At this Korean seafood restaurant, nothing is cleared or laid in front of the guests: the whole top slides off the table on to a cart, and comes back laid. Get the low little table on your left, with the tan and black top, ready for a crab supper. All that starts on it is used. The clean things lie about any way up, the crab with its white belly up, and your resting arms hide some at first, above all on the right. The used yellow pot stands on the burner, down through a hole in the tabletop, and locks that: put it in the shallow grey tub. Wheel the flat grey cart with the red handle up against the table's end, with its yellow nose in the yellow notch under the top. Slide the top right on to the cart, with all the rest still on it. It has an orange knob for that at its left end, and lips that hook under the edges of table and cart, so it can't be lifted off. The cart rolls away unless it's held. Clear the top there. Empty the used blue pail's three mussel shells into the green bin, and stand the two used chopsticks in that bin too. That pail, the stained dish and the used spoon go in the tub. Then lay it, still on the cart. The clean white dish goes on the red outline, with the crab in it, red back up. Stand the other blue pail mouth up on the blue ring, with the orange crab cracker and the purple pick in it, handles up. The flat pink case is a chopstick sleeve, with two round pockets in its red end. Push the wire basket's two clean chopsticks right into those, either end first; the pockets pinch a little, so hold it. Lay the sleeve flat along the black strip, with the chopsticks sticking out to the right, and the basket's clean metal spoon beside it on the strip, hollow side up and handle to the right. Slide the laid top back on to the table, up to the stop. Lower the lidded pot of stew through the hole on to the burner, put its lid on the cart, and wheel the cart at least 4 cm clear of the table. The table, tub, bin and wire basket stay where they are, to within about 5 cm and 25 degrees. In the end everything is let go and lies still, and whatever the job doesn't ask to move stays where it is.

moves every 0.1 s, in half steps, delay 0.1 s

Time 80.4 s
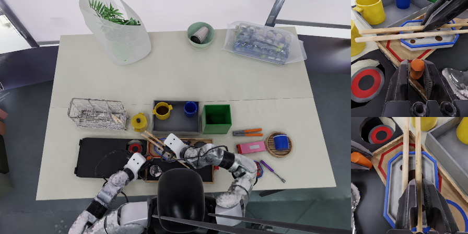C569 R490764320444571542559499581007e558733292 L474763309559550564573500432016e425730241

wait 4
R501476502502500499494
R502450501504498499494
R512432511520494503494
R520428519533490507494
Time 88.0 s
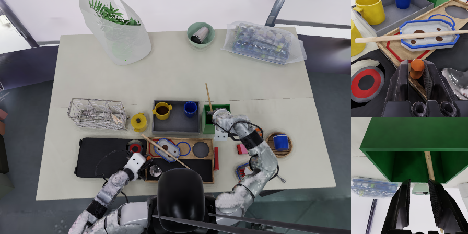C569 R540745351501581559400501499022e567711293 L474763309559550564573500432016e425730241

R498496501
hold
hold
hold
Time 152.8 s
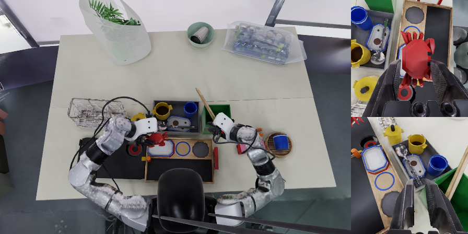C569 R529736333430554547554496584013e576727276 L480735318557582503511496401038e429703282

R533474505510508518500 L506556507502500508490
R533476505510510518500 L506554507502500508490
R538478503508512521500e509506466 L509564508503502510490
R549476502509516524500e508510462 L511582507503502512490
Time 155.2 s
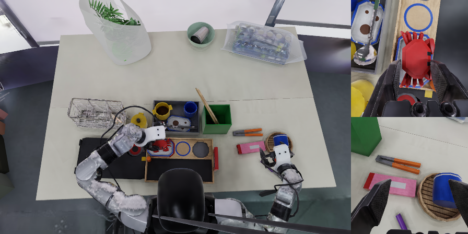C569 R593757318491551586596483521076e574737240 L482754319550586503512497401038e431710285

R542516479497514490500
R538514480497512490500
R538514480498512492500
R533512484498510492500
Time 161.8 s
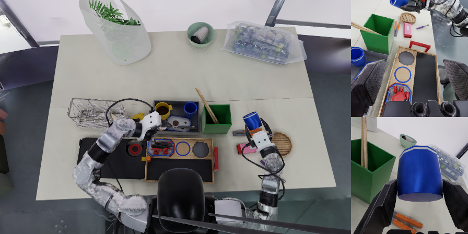C569 R569738338474514596586458529055e571743250 L496721319589546503513480403078e430709284

R439462506527484492490 L535446498489496470500
R434454501531484491490 L539440499486496467500
R424446496535482492490 L543428498487494462500
R416442490537480491490e491510505 L532446497490496472500
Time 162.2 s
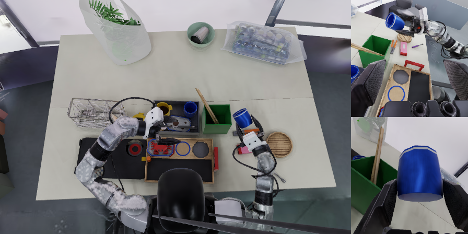C569 R557731338465499594580448529055e569745251 L503710319596527504512471405078e431710286

R419444487537480491490e492508509 L513472496494500485500
R436458488528484496490 L504490499
R437460483530486497490 L502494499
R433460478534484496490 L501496498e506512505
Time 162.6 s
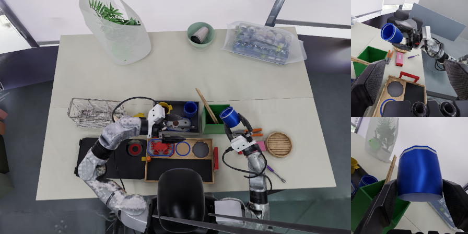C569 R545723336456485588575439527055e567747252 L505707319597522504511469406078e433711287

R444468481528488496490 Le506514505
R443470475530486495490
R436472469534486496490 L497504503
R448476474529488498490 L499504502
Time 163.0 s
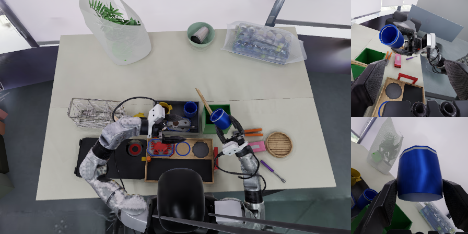C569 R535719332448471580570432521055e565749252 L505706319598521503509468406078e433712288

R452480472527488498490
R454482470527488500490
R451482469527488500490
R467488479519492501490
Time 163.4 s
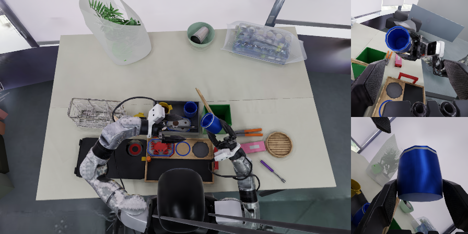C569 R528716327442461572567427514055e562751252 L505707319598521503510468406078e433713288

R472488483515492502490
R475490485513492502490 Le506512505
R475490485513492502490 Le506512505
R477492486511494503490
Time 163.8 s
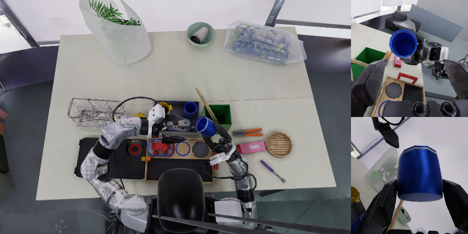C569 R524715324439456566565425510055e560752253 L505707319598520502509467406078e434713288

R480490487512494505490
R480490489510496505490
R480492489509494503490
R481492487509494503490
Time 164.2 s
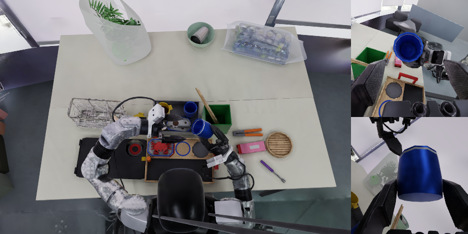C569 R521714323438453563565424507055e559753253 L505707319598521503510468406078e434714288

R485492490507494504490
R490494495504498505490
R495494497
R495494497
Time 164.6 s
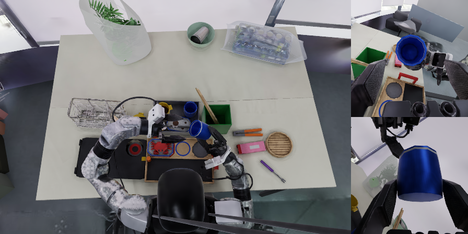C569 R520714322437452561564424506055e558753254 L505707319598521503510468406078e434714289

R497494497
R495494497
R498496499
hold
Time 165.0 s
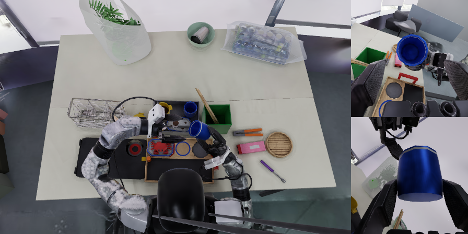C569 R519713321437451560565425506055e558753254 L505707319598521503510468406078e434714289

hold
hold
L521506500499500496500
L538512501498500494500
L544512501498502492500
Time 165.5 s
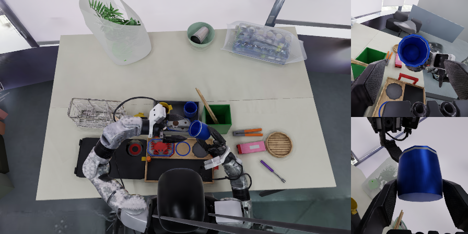C569 R519713321437450560566425506055e557753254 L508708319598519503510467406078e435715290

L537512499496502495500
L529510500
L523506501
L520504498
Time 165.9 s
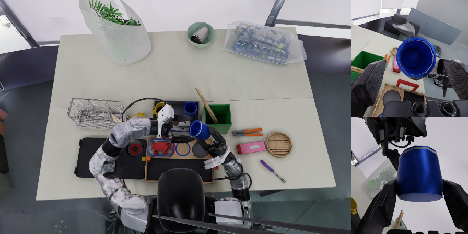C569 R519713321438450560566425506055e557753254 L514709320598517503509466407078e439718292

L520502498e517514509
L520500498501500498500e517514509
L516500499
L513502502
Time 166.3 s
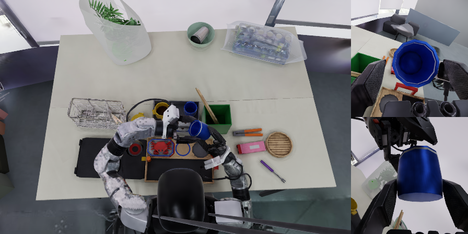C569 R519713321438450560566425506055e557753254 L517710320599516503508465407078e442720294

L510500497
L506500498
L503500497500502500460
L503500497500502500460
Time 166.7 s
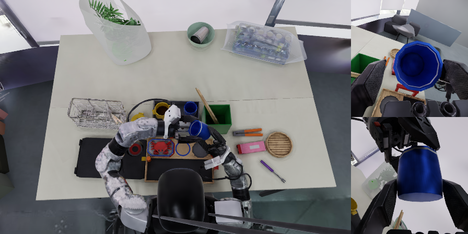C569 R519713321438450560566425506055e557753254 L518710320599516503509465407064e442720294

L503500497502502499460
L503500497502502499460
L503498497502502499460
L501498498500502500460
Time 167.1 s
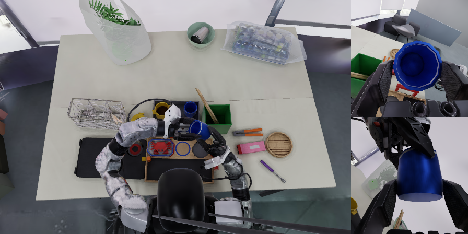C569 R519713321438450560566425506055e557753254 L518710320599516503508465407058e442720294

hold
hold
hold
hold
R498500499502498499514
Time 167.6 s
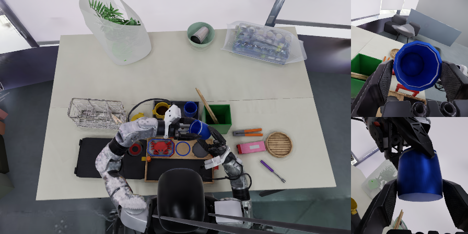C569 R519713322438450560566425506055e557753254 L518710320599516503508465407058e442720294

R498500499502498499514
R500500500499500498512
R504506505
R503504503
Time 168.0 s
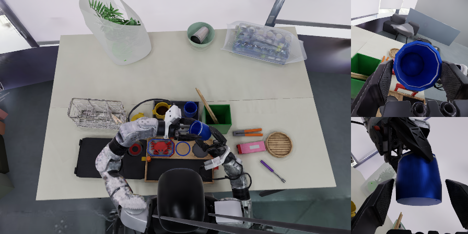C569 R519713321437450559566425506068e557753254 L518710319599516502507465407058e442720294

R501502502
hold
R515514487
R531526472
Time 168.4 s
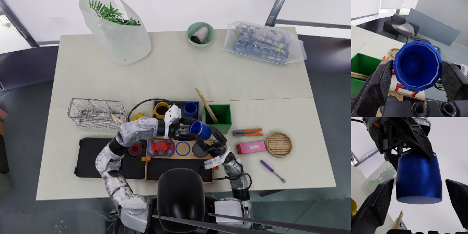C569 R519714321437451560565425507068e558753252 L518710320599517502508465407058e442719295

R546534459 L493490498506504513490
R551534454 L485480498512508528490
R536520466 L485490500507506525490
R529506485497494490488 L481502506505506530490
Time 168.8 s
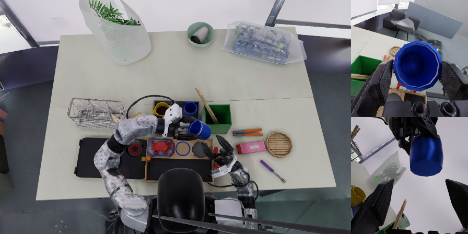C569 R527721314437452561565424507068e562749246 L517706318597526499506473404058e443712296

R529498500487490477488 L478498504506508536490
R535500506476488469493 L473498506513508544490
R538498509475490472500 L471512509511506545490
R538496509477490471500 L470548511509506545490
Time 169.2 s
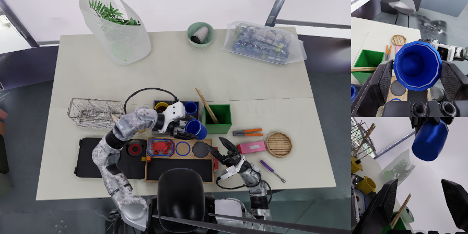C569 R531721314424471559549415522057e571741245 L514703317588547495503483402058e445702296

R541496511477490471500 L470576513509506545490
R539496511480494475500 L472594512508504539490
R536494510484496480500 L479592508509504531490
R534494509486496481500 L483590507508504527490
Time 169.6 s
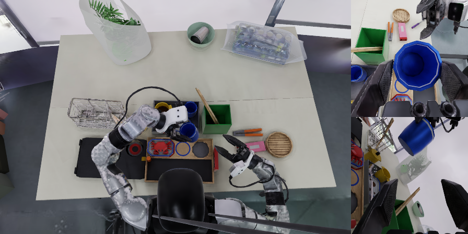C569 R536722315417493555531412537057e579730247 L510717318575566494502488401058e445699296

R527494507492498486500 L487566506506502519490
R525492507492498486500 L488566508508502519490
R525492507491498484500 L485574506508502521490
R529492508488496481500 L483588507507502523490
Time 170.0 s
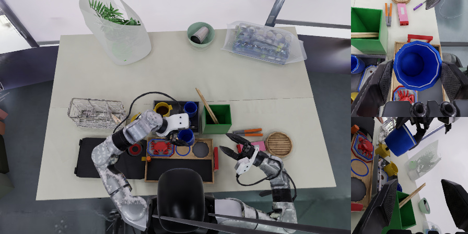C569 R539723315415507552520413545057e582724249 L508729318567574494500491400058e444703296

R525492507492498488500 L487566506505502517490
R525492507494498485500 L487566506506502519490
R526494509493498483500 L487574506508504521490
R528492510490496480500 L485588505507504525490e508538506
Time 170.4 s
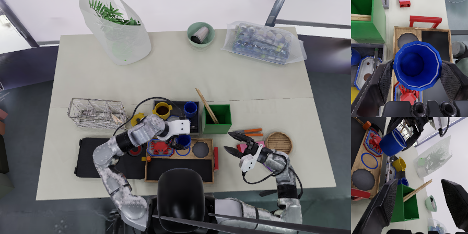C569 R542724315414520547509416553057e583718252 L506741318558581494498494400058e445707297

R524490510494498487500 L487566506508502519490e506530505
R529498508488500481500 L490532509505500511490
R536504508482498474500 L492512509504498505490
R543508512478500467500 L494506508
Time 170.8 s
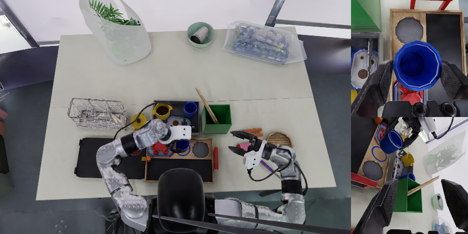C569 R546725316416536541495421561057e583713255 L505749318552585495496496400058e445710297

R546512514478502467500 L495504506
R546522514476506468500 L495504506
R546526514476508468500 L495504506
R548534513475512466500 L495504506
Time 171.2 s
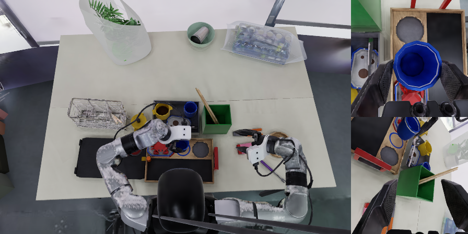C569 R552729317426558533479433572057e583706260 L505749318552586496497497400058e445710297

R548538513475514464500 L497504503
R549548510474516462500
R551552510474518462500
R553556509474522462500
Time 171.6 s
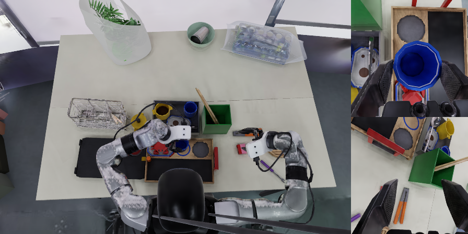C569 R558737318441577526472450582057e582704263 L504749318551586496497497400058e445710297

R551556510476522461500
R550556508476522461500
R550554508478522461500
R551554510478522461500
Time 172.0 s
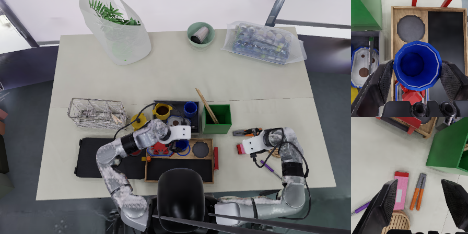C569 R565747320461590518472470591057e582706267 L504749318551586496497497400058e445710297

R551552510478522461500
R540530509486516473500e495500518
R540526507488516474500e494496516
R537526506489516476500
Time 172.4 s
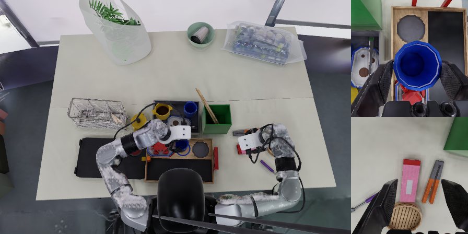C569 R569754320478597509475485596057e581709271 L504749318551586496497497400058e445710297

R536530508489516476500
R529514508495512483500
R528508509497510484500
R526506509498510486500
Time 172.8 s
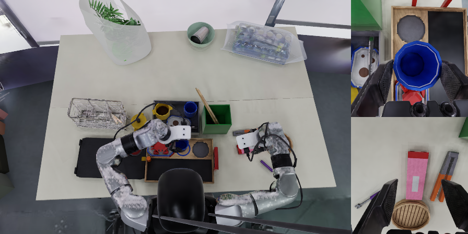C569 R572760320488599503478494597057e580711274 L504749318551586496497497400058e445710297

R524506512498510486500
R524504512498510486500e494490514
R522502512498508486500e494486514
R523506508497510488500
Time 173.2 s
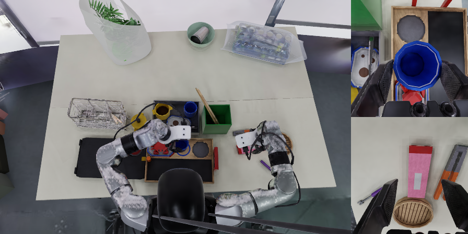C569 R574762321496600500480499598057e579711276 L504749318551586496497497400058e445710297

R520510504497510490500
R515502510502508493500
R514492512505504494500
R512488513505504496500
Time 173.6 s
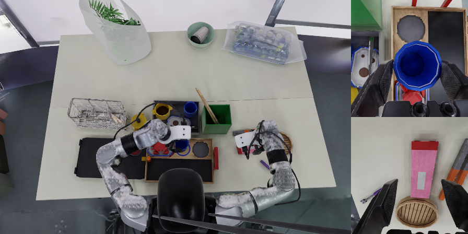C569 R575765320498600496483504598057e579711277 L504749318551586496497497400058e445710297

R512488511505504496500
R510488512507504496500
R510488512507504496500
R509490510506502498500
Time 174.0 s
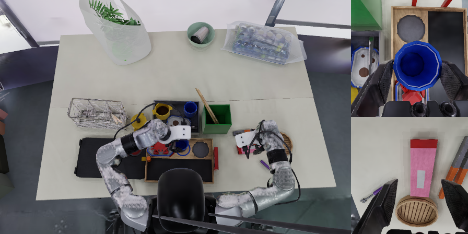C569 R576764320499600496484503599057e579711277 L504749318551586496497497400058e445710297

R505492509
R504494505
hold
hold
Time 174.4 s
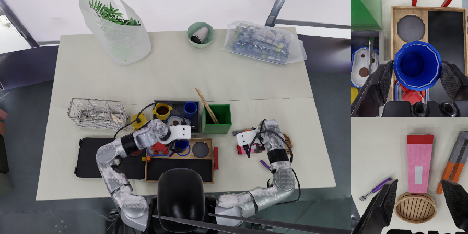C569 R577763322500600498485502599057e579711277 L504749318551586496497497400058e445711297

hold
R502522499 L500512500
R504540499 L501522502
R503550497499502498500 L501524502
R503544495 L504518501
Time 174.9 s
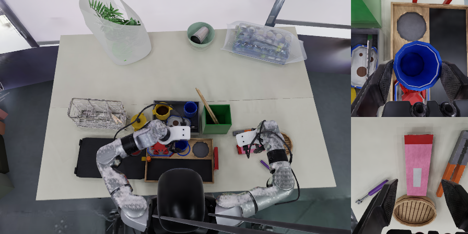C569 R577768322499600500485500599057e579713277 L504752318551586496498497400058e445712297

R503536495 L504516499
R503532495 L504516499
R503528495 L504514499
R503524495 L504512501
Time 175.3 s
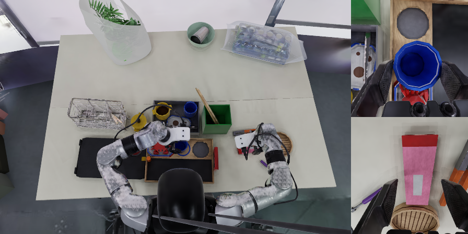C569 R577773322500600500485500599057e578715278 L504755319551586496498497400058e445714297

R500524494 L504512501
R500524494 L504512499
R500524494e496500507 L504512499
R500518494e497498505 L504506499
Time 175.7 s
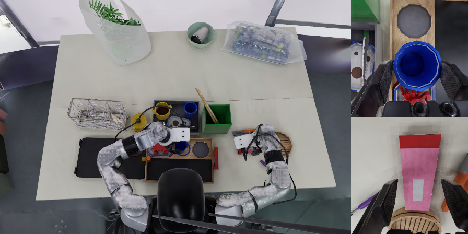C569 R578776322501600500485500599057e578716278 L504757319551586496498497400058e445715297

R500512492 L504502499
R500506492496502501460 L504500499498502501514
R500506494496502501460 L503500497498502501511
R498504494497502503460 L503500497500502500508
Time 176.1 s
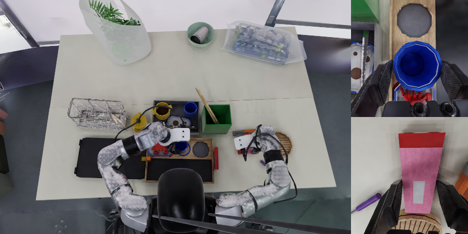C569 R578776322501600500485500599040e578716279 L504758319551586496498496400068e445715297

R498504494497502503462
R496504495499500502462
R496504495498500501461
R497504497
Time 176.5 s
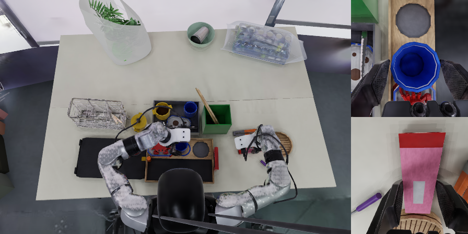C569 R578776322501600500486500599040e578716279 L504758319551586496497496400068e445715297

R499504496
R499504496
R497504497
R497504497
R499504496
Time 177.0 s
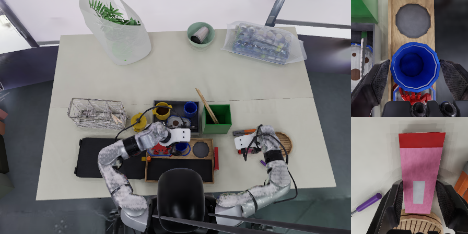C569 R578776322501600500487500599040e578715279 L504758318551586496497496400068e445715297

R499504496
R499502498
R497478497 L490480501
R497454497499498502490 L479460500
R484440501503500518490 L466440498
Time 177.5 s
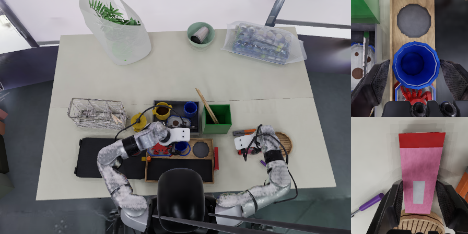C569 R577775320500600496485504599040e578714278 L503755320551586497497499400068e444713296

R475436505507504531490 L458430494
R460442506508504541490 L487448483490506486493
R459448504507504544490 L517470474484512474493
R459450504509506545490 L539482470480516462500
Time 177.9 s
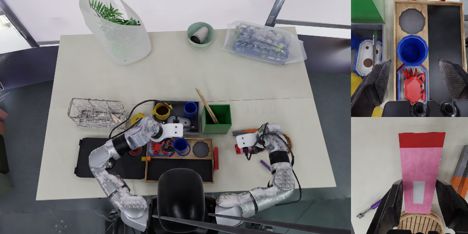C569 R571766319479598497487501599040e579712276 L500745317556582492494495400062e440709294

R461450503509506545490 L540482472480514460500
R461450503509506545490 L538478474482514460500
R459448504509504545490 L534474475484512459500
R459448504509506545490 L529470479484512459500
